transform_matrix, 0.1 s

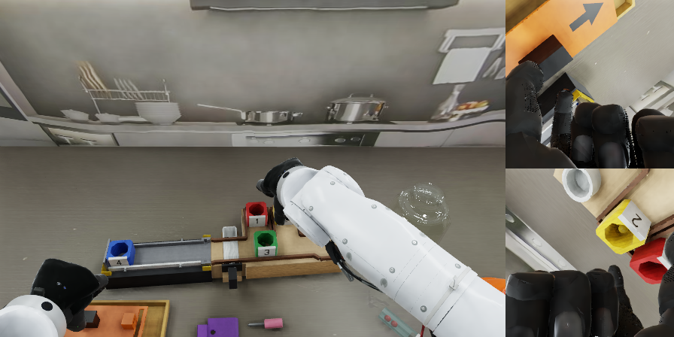R 578 -71 113, 1 -1 -100, -99 -14 0, 56, tips -33 -121 179, -35 -194 180, -13 -137 112, 2 -131 102, 13 -132 90. L 364 269 88, 6 -1 -100, 100 6 6, 32, tips -2 130 183, -4 177 182, 2 139 117, 13 138 107, 27 128 86. Camera 73 -8 682, 73 0 -68, 1 -100 1
right matrix: 0.138 -0.990 0.006 0.578 -0.990 -0.138 -0.006 -0.071 0.006 -0.005 -1.000 0.113; gripper: 0.056; thumb: -0.033 -0.121 0.179; index: -0.035 -0.194 0.180; middle: -0.013 -0.137 0.112; ring: 0.002 -0.131 0.102; little: 0.013 -0.132 0.090
left matrix: -0.059 0.997 0.057 0.364 0.998 0.059 -0.006 0.269 -0.009 0.057 -0.998 0.088; gripper: 0.032; thumb: -0.002 0.130 0.183; index: -0.004 0.177 0.182; middle: 0.002 0.139 0.117; ring: 0.013 0.138 0.107; little: 0.027 0.128 0.086

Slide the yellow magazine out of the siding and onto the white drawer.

right matrix: 0.139 -0.990 0.005 0.587 -0.990 -0.139 -0.003 -0.076 0.004 -0.005 -1.000 0.110; gripper: 0.060; thumb: -0.032 -0.121 0.179
left matrix: -0.059 0.997 0.057 0.364 0.998 0.060 -0.006 0.269 -0.009 0.056 -0.998 0.088; gripper: 0.034; index: -0.003 0.176 0.182
